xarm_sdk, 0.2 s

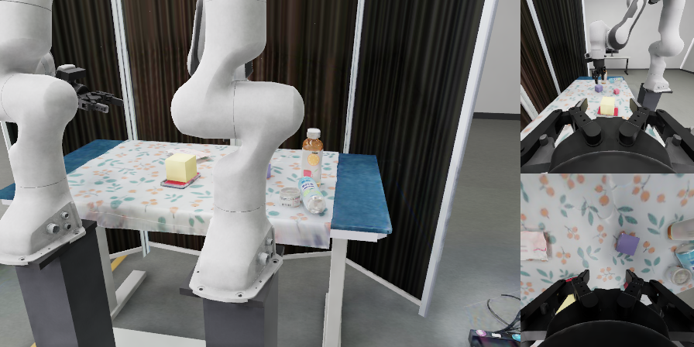R 464 -90 134, -1 -1 -100, -39 -92 1, 73. L 384 287 246, 6 -97 -23, -100 -6 0, 85. Camera -744 -488 519, 90 23 -37, 25 -97 0
right.set_servo_cartesian([464.4, -89.6, 133.9, 179.5, 0.2, -23.1])
right.set_gripper_position(731)
left.set_servo_cartesian([383.7, 287.3, 245.5, 180.0, -76.5, -86.5])
left.set_gripper_position(850)

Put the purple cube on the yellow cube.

right.set_servo_cartesian([476.3, -117.9, 125.2, 179.5, 0.2, -26.1])
right.set_gripper_position(734)
left.set_servo_cartesian([383.8, 287.3, 245.4, 179.8, -76.4, -86.3])
